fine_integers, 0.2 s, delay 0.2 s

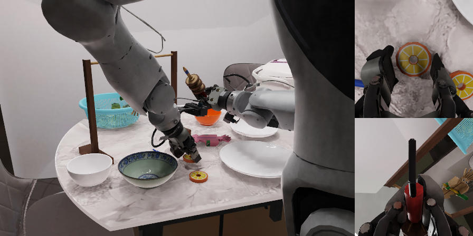R 490 -128 165, 100 5 -1, -4 74 -67, 7. L 367 16 26, 0 -55 -83, -100 0 0, 48. Camera -193 560 407, 71 -63 -32, -66 -75 0
48960,-12810,16525,-6178,14797,-5389,744,36655,1632,2598,18840,-18887,5654,4834

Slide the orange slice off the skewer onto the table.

48960,-12798,16540,-6172,14800,-5393,0,36554,1784,1766,18851,-18911,5627,3774
